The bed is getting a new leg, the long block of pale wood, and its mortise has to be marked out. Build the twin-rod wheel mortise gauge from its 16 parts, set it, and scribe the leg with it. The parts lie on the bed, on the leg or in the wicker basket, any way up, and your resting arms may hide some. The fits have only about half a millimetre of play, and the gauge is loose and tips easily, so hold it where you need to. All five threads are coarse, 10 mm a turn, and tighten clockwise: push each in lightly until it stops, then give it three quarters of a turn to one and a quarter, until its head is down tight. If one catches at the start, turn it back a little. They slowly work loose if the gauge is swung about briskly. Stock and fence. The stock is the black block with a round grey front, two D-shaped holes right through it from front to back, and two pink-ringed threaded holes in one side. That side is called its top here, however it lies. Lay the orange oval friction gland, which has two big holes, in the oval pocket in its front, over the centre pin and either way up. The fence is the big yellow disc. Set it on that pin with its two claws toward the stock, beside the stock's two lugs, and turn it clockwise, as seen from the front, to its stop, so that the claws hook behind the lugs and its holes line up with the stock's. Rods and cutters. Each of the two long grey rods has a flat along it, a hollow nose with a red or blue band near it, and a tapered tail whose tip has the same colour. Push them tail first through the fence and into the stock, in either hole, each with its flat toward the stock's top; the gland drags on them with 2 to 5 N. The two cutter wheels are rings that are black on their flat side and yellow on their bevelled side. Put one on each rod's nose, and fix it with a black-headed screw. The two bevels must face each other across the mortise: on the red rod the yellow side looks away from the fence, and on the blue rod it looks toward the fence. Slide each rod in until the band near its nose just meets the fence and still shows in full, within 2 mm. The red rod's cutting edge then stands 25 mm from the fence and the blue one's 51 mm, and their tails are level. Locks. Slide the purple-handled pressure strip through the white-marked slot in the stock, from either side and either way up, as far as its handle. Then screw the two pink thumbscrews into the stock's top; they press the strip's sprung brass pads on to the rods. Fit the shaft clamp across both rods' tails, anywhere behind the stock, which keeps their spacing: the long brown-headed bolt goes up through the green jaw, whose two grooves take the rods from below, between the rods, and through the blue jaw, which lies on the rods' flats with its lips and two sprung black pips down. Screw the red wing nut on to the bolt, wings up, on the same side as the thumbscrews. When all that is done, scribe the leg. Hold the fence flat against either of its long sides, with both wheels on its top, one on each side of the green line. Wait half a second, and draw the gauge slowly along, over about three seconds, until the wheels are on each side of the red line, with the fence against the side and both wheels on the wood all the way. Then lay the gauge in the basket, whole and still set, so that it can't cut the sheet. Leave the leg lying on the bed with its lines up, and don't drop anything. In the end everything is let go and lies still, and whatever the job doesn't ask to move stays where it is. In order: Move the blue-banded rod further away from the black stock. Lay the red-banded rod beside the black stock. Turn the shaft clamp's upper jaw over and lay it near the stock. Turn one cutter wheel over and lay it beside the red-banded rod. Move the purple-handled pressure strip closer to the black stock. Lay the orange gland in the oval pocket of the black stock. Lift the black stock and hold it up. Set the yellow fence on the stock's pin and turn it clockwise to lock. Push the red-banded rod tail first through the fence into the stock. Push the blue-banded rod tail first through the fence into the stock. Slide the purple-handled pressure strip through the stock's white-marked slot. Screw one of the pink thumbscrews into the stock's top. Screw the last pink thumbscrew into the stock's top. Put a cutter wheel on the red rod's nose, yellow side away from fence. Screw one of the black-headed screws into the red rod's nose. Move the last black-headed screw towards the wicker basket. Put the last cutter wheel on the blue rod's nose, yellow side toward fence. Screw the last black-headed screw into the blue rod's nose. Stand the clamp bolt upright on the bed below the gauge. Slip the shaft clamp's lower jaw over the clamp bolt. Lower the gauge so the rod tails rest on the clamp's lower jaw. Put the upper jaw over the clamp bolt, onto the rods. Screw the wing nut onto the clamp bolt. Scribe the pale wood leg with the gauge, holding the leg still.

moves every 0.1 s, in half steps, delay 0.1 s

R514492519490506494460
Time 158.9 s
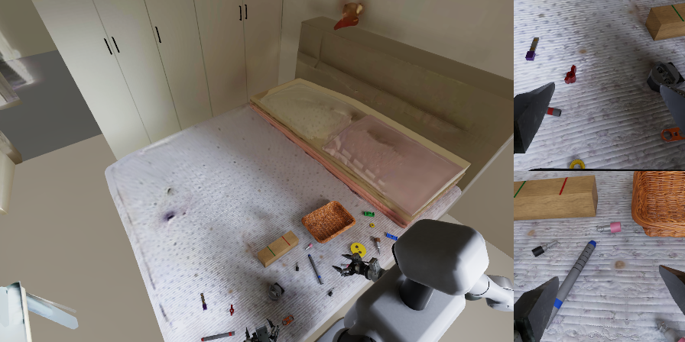C548 R605848403441556558571502570089e728768331 L499815321472560575593499537088e591772210

R529486540480514487460
R518472549480516487460
R507474545478518486473
R492482535478518486485
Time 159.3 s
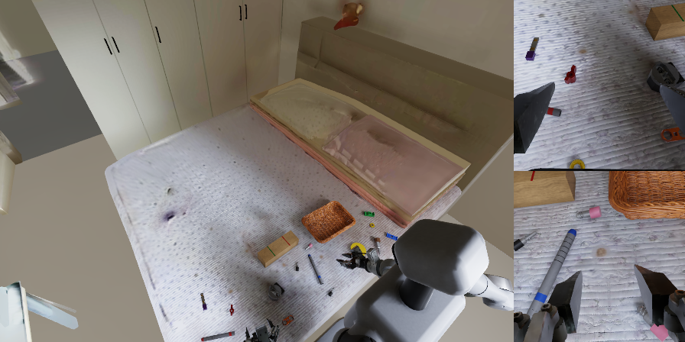C548 R611848408454572552578505562044e726771333 L499815321472560575593499537088e591772210

R480484532480518490493e442576536
R467492522479518489500e453558605
R460498515478514486500
R449506510481512485500
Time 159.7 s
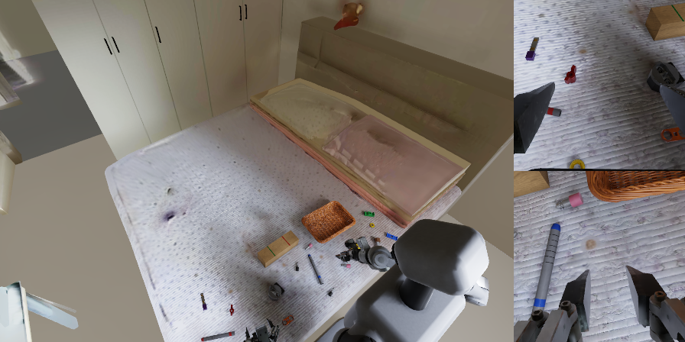C548 R609849411470585543587507548034e715785343 L499815321472560575593499537088e591772210

R441512503480514487500e405560594
R433518493479514489500e394560570
R433518493481512488500
R431524485482512491500
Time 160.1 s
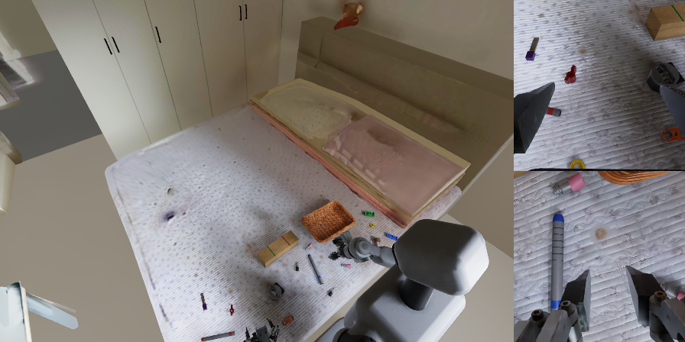C548 R600853409484594530593504537034e699794364 L499815321472560575593499537088e591772210

R439524492486510489500
R472512511498502489500e456430645
R475510510498500492500e454460580
R472518492493504493500
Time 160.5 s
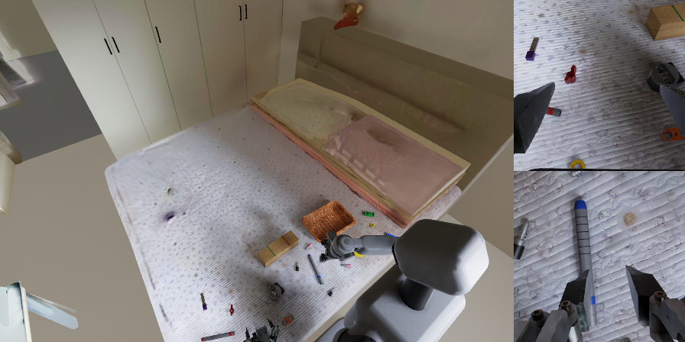C548 R590857406491597520595503530034e687785392 L499815321472560575593499537088e591772210

R467518493494506494500
R470516491493504496500e455488533
R481510497
R487510501
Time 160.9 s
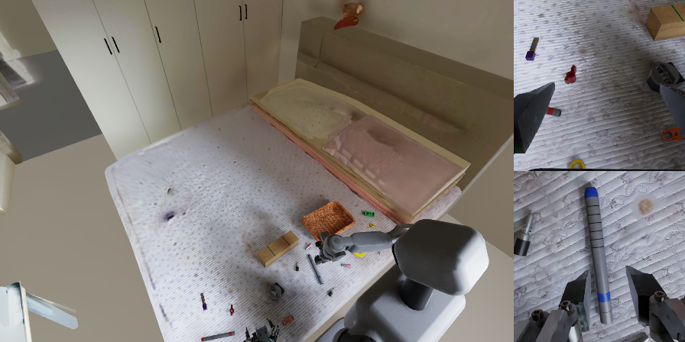C548 R585861404495599516596500527034e678783400 L499815321472560575593499537088e591772210

R491514499e487480525
R494514498e485474531
R497512508
R496514502
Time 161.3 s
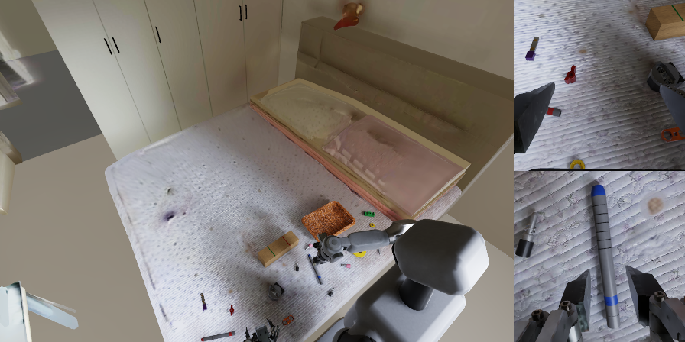C548 R583863404495599515596501527034e676780403 L499815321472560575593499537088e591772210

R494514501
R496510500e488478523
R498504499e489476524
R502498508
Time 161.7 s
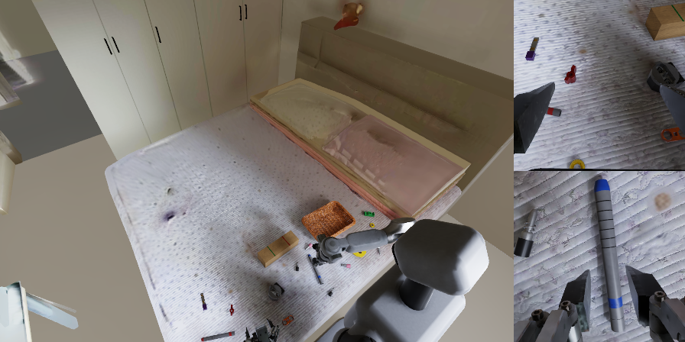C548 R582866403495599515596501527034e674779405 L499815321472560575593499537088e591772210

hold
hold
hold
R501518503
R501534506
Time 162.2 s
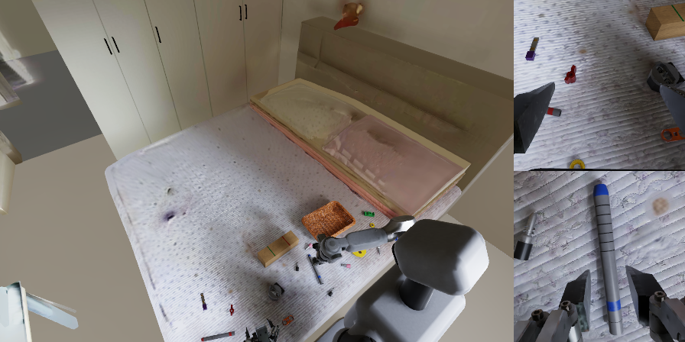C548 R582866404495599516596501527034e674777406 L499815321472560575593499537088e591772210

R503528502
R503526499497498498500e490488512
R498526499e488486516
R501522510
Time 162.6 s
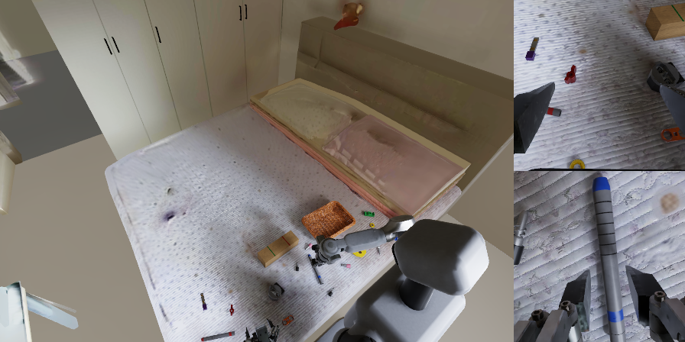C548 R582871404495599514596501527034e673777407 L499815321472560575593499537088e591772210

R501516506
R499514502
R498516499
R499518497e489490510
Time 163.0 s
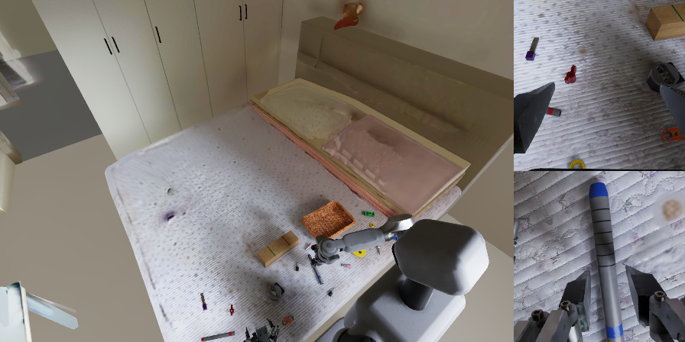C548 R582875406495599515596500527034e672776408 L499815321472560575593499537088e591772210

R500518496e488488511
R500510504
R499506502500500500466
R497502498500500500466
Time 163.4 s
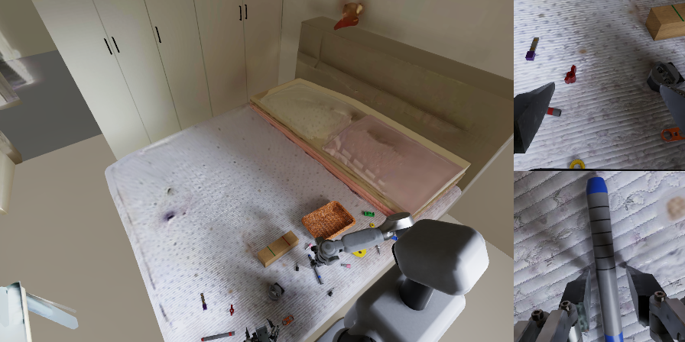C548 R582878406496599515596500527028e671775409 L499815321472560575593499537088e591772210

R497500498500498500477
R497500498500498500484
R498500499500500500484
R498500499500500500484
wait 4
R500490500 L486516500493514503460
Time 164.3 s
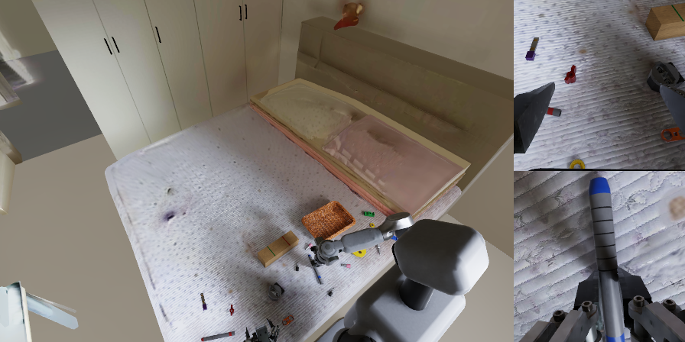C548 R582878406496599515596500528017e670775409 L499815321472560575593499537088e589772209

R500482500 L471530501487530509460
R497474501 L459538498485534509460
R499472502 L460542496483534508474e375472473
R501474503e501476517 L462542497483534508486e378466480
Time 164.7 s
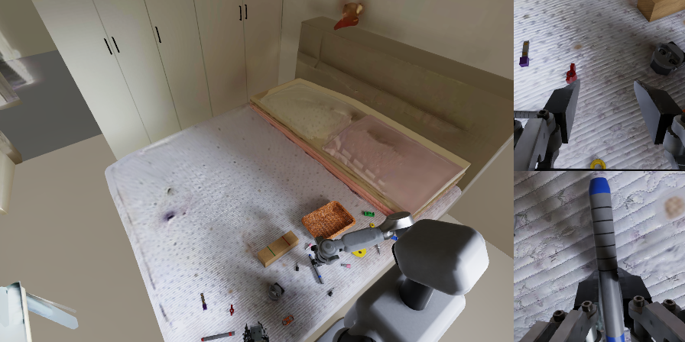C548 R582875405496599514596500528017e671774410 L493820321484565574598506516044e572770205

R502476504e500472519 L464542496483534508494
R503476507 L463542495485534509500
R504476505 L462542497485534509500
R508484505500492500490 L462542497483532508500
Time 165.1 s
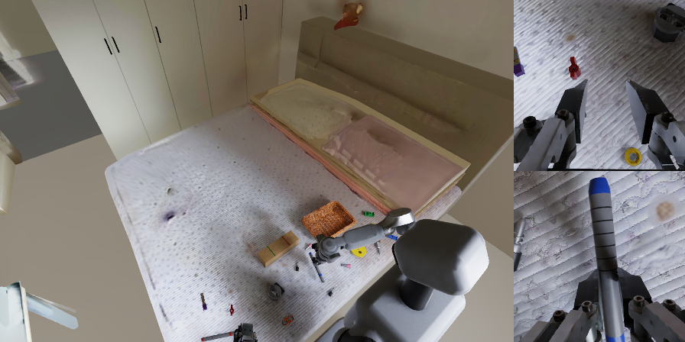C548 R583870406496599514596500528017e671770412 L486828321497573569598514489034e548763204

R514490509500486500490 L462540497483532508500
R517494511500484500490e516468515 L463542495483534508500
R520494510500482500490e515466517 L461542494483534508500
R522496514503482499490 L460542496483534508500
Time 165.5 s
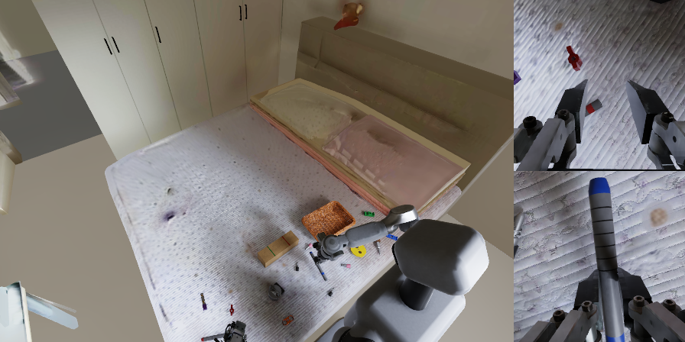C548 R585869407494599513593500537017e674767414 L479836321509580559591517463034e528757209

R521500511503482499490 L460542496483534508500
R523500508500482500490 L461542494483534508500
R522500509500482500490 L460540492483532508500
R523500512501484498490 L459540493483532508500
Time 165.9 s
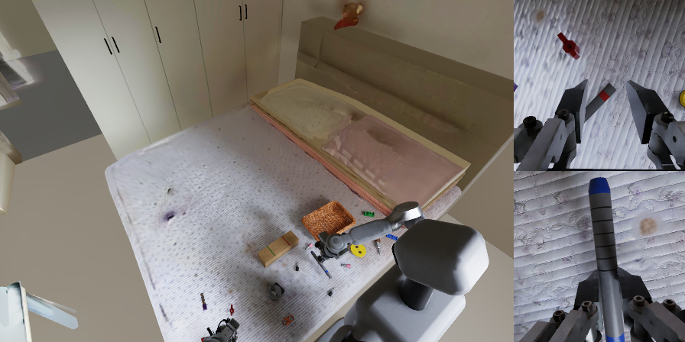C548 R589869409492599513587500549017e678762415 L472844321517587546577517439034e510750219

R522500509501484498490 L459538498485534509500
R521500511500482500490 L459536505487534509500
R522500509500482500490 L460534508486532508500
R521502511502484501490 L460534508485532509500
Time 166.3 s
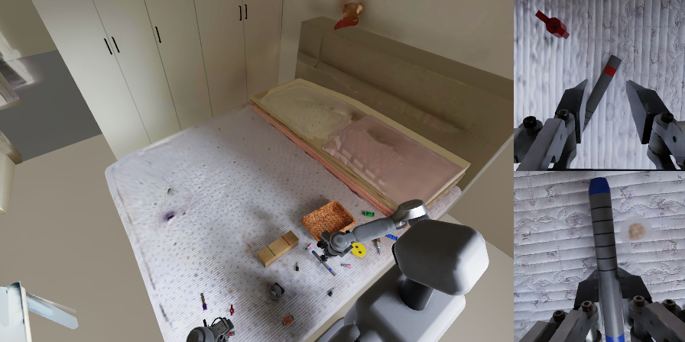C548 R593869411491599512580500560017e682759415 L464852320521593530557513419034e503757231

R519504507502484501490 L460532508487532509500e474526564
R522504507501482498490 L462534504486532508500e472516563
R519504507501482498490 L461536499485532509500
R513502506500492500490e501476510 L479522503492518505500
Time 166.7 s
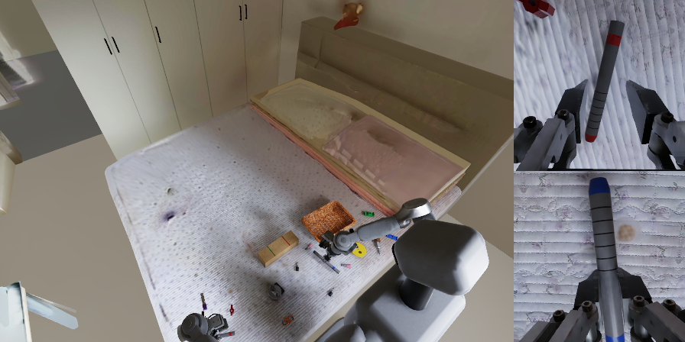C548 R596870412489599512571499570017e685757415 L456859320520597514534507406034e498763244

R508508503e494482510 L483518501493514503500
R506512506 L476520497490520505500e479490537
R504514505 L482522503491520504500e476486537
R502510501 L485514498493512503500
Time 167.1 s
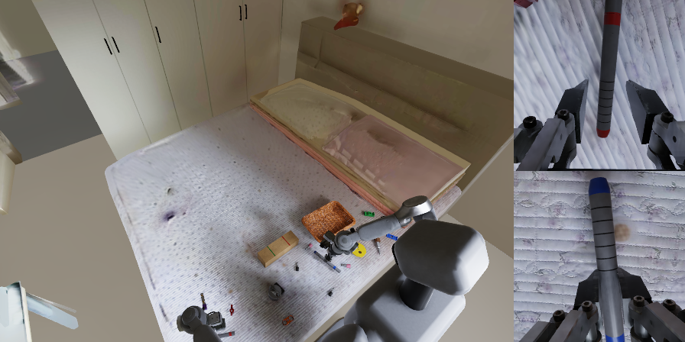C548 R597872413489599512570499572017e685754417 L452863320518598506521502402034e496765251

R504514498 L491506499
R504516498e489494507
R506516499e487492509 Le488478500
R503510502 Le487474499
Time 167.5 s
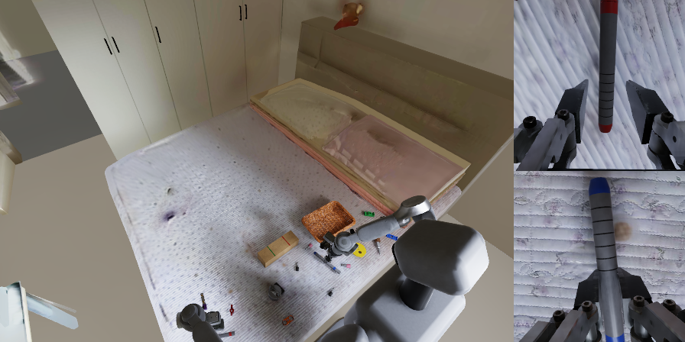C548 R598874413489599512570499571017e684754417 L450865321518598504518501402034e494764254

R501510503 L497500493
R500510500
R501512498
R502510497 Le488476500
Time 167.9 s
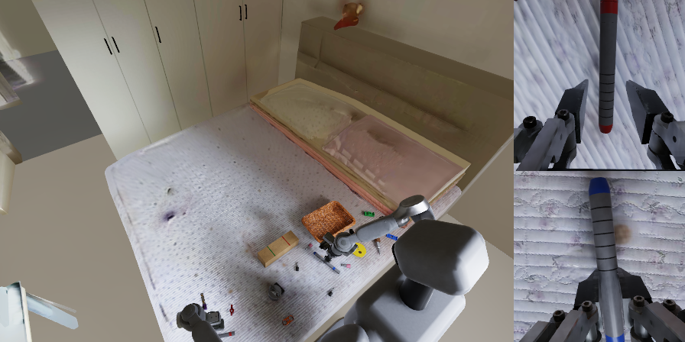C548 R598876414489599512570499571017e683754418 L450865320517598503517500402034e493761254

R501506498e491494506 Le488478500
Re491492506 L497500493
hold
hold
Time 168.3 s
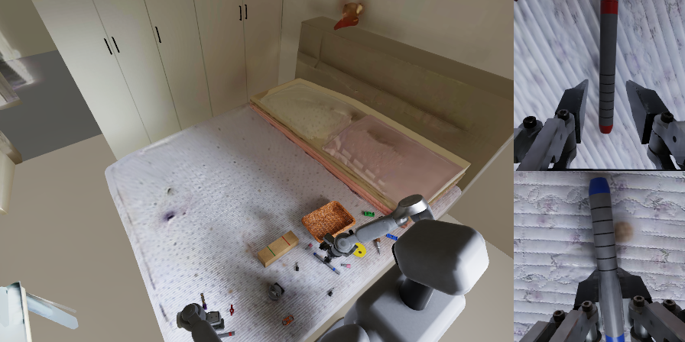C548 R598877413489599512570499572017e681754418 L450865320517598503517500402034e492759254

hold
hold
hold
hold
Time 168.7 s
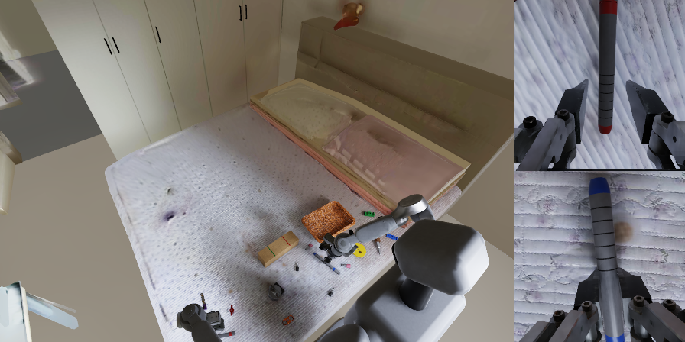C548 R598877413489599512570499572017e681753418 L450865320518598503517500402034e492759254

R500500500500500500514
R500500500500500500512
R502500501500500500509
hold
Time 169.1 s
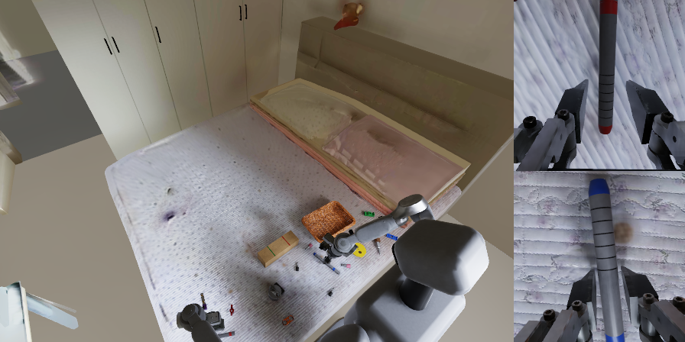C548 R598877413489599512570499571026e681753418 L450865320518598503517500402034e492759254

hold
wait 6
L504518500
L507534500
L509530496
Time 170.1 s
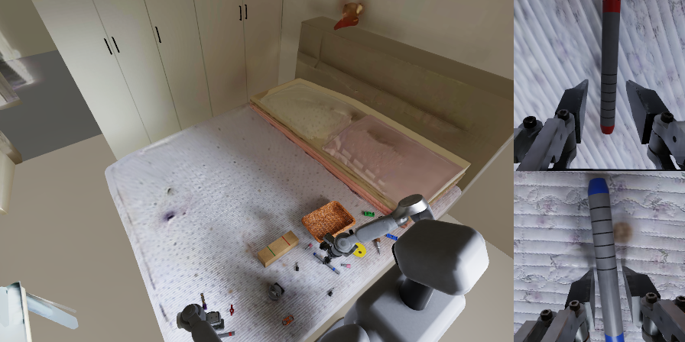C548 R598877413489599512570499571027e682753418 L450866320517598504518501402034e492759254

L509526496
L506524499
L511528498e497502512
L508522498e495498511
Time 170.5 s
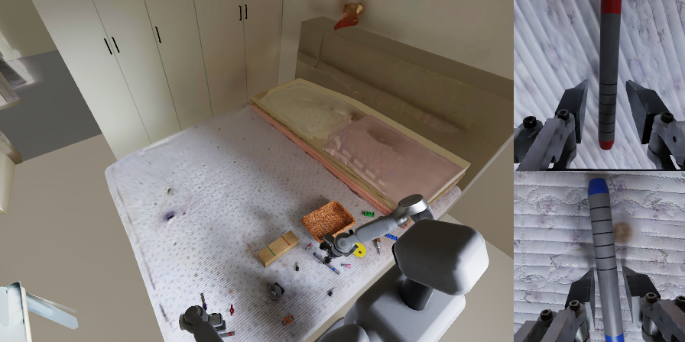C548 R598877413489599512570499571027e682753418 L452872320517598504518501402034e492761255

L502516497
L500512500
L504514500
L504514500
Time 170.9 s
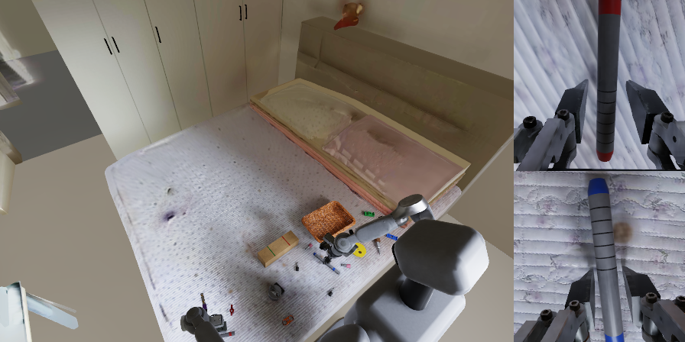C548 R598877413489599512570499571027e682753418 L452874320517598504518501402034e492761256

L504516498
L506514499
L504510498498502499466
L503506499498502499466
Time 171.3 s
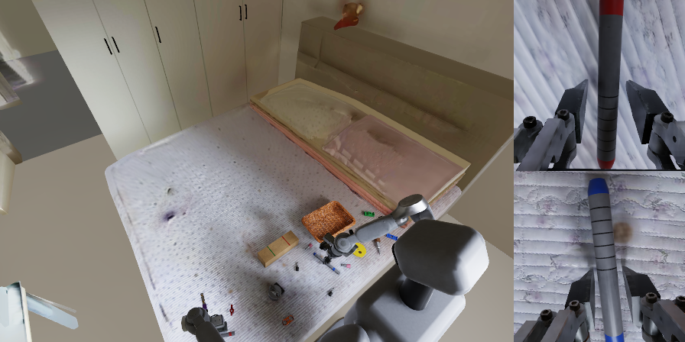C548 R598877413489599512570499571027e682753418 L453876320517598504518501402028e492762257

L501502498498500499477
L501502498498500499483
L502502501500500500483
L503502502500502500483
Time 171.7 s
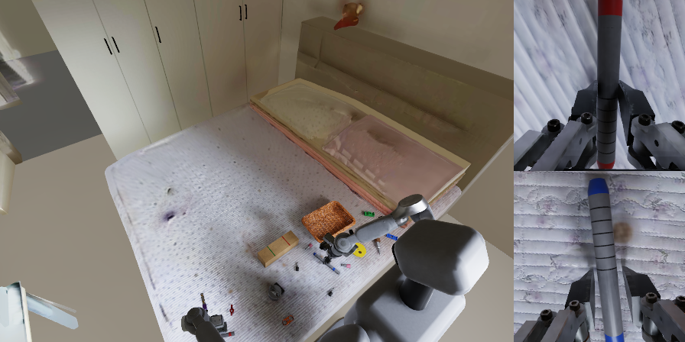C548 R598877413489599512570499571027e682753418 L452877320518598503518500402017e492762258

hold
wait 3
R502480497 L501484498
R504460493 L501468498
R503448499 L500458496
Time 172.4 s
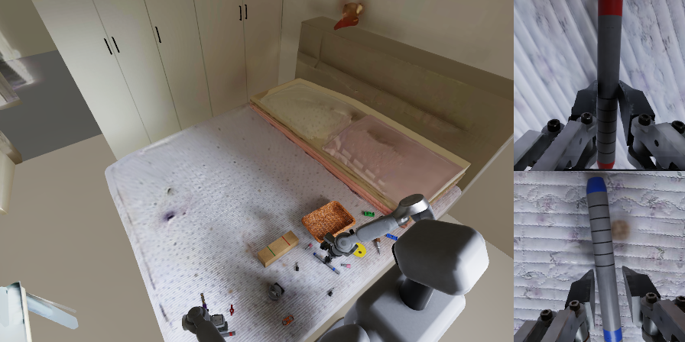C548 R599875413489599512570499571027e683752418 L454875320518598502516499401017e492761257

R504446505 L500456496
R512450529500498500512 L520466484502490501490
R519456548500496500512 L535478470501482503490
R515470547502498501509 L530490474499488502490
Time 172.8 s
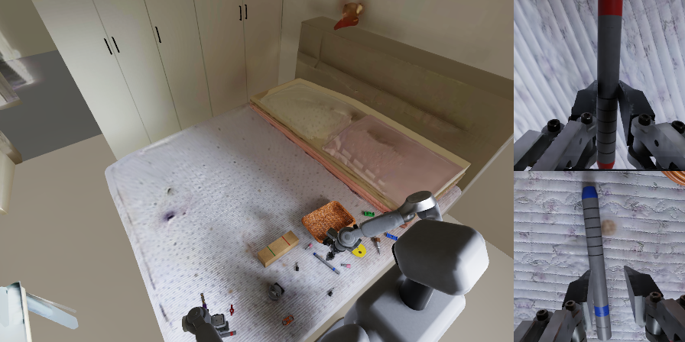C548 R601866416490599511569499573033e688746418 L456869317517598503522500402017e492756250

R522476547501498498500e515464502 L540494485500486500490
R532476551e519458500 L550494489502478501490
R536476558501498498500 L551494480502482501490
R543480556499496497500 L557494491502482501490
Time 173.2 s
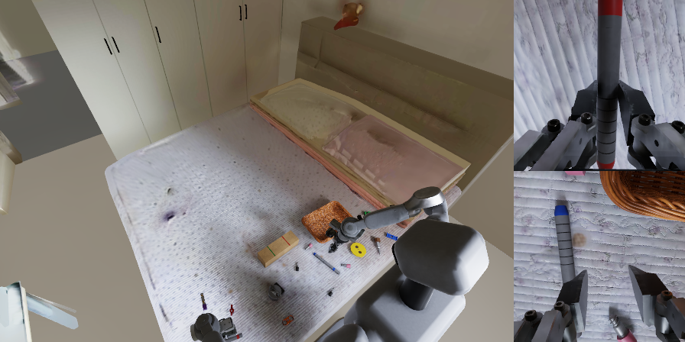C548 R606860425490599510567499574039e692739418 L465868313516599505535499406017e494751242

R548482554 L562496496502478501490
R547484553499498497500 L563496502502480501490
R550486548e512448500 L563496505500480500490
R555486551499498497500 L569496515500478500490
